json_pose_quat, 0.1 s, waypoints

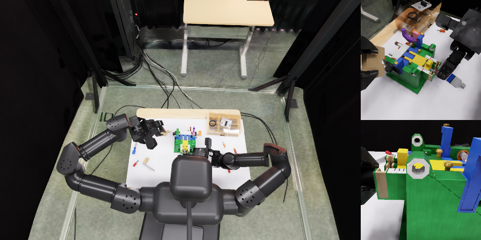R 299 6 75, 17 85 -50, 1 -51 -86, 23. L 390 148 255, 20 -56 -81, -40 70 -59, 23. Camera -88 36 1337, 46 1 -89, 3 -100 1
{"right": {"position": [0.299, 0.006, 0.075], "rotation": [0.496, -0.864, 0.039, -0.076], "gripper": 0.023}, "left": {"position": [0.390, 0.148, 0.255], "rotation": [0.029, -0.229, 0.922, -0.311], "gripper": 0.023}}

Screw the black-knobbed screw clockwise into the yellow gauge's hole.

{"right": {"position": [0.301, 0.006, 0.074], "rotation": [0.624, -0.776, 0.054, -0.071], "gripper": 0.000}, "left": {"position": [0.389, 0.149, 0.255], "rotation": [0.029, -0.228, 0.922, -0.310], "gripper": 0.000}}
